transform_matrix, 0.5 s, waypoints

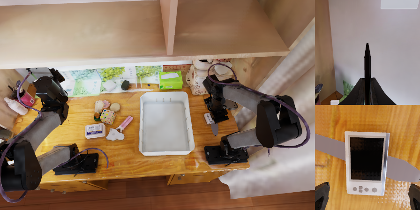R 189 -329 67, 3 -17 -98, -98 -20 1, 86. L 337 442 303, 84 54 9, 53 -84 6, 6. Camera -202 -12 858, 50 -3 -86, -6 -100 0
right matrix: 0.196 -0.980 0.028 0.189 -0.965 -0.198 -0.173 -0.329 0.176 0.007 -0.984 0.067; gripper: 0.086
left matrix: -0.108 0.534 0.839 0.337 0.004 -0.843 0.537 0.442 0.994 0.061 0.089 0.303; gripper: 0.006

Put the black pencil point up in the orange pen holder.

right matrix: 0.183 -0.983 0.030 0.187 -0.962 -0.185 -0.202 -0.336 0.204 0.008 -0.979 0.066; gripper: 0.085
left matrix: -0.219 0.608 0.763 0.323 -0.124 -0.793 0.596 0.485 0.968 0.036 0.250 0.325; gripper: 0.001
